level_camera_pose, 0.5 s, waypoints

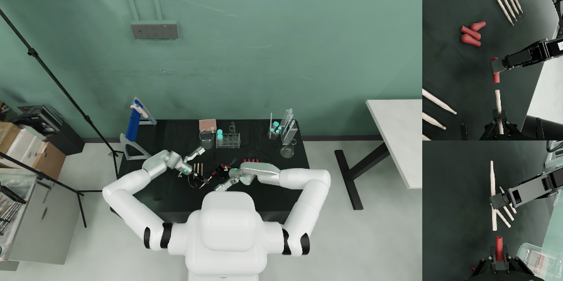R 18 1217 536, -64 67 37, -49 -73 47, 12. L -42 1221 480, 67 72 -18, 54 -64 -54, 5. Camera 1283, -1 85 53, 100 1 0
R505804384436567537451427547012 L489805370567572482554436446005

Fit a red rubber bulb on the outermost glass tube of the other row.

R504805382436568536450427547000 L489805370567572482554436446000
